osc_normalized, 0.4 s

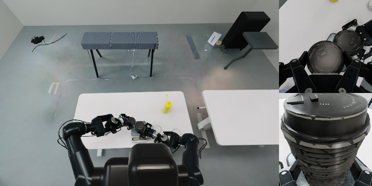R 349 -13 65, 45 78 -44, 87 -50 0, 84. L 379 62 205, 32 -48 -82, -84 -55 -1, 76. Camera 56 4 1252, 49 -1 -87, -2 -100 1

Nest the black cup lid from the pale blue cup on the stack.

[0.000, 0.000, 0.000, 0.000, 0.000, 0.000, -0.79, -0.089, -0.261, -0.023, -0.004, -0.002, -0.036, -0.61]
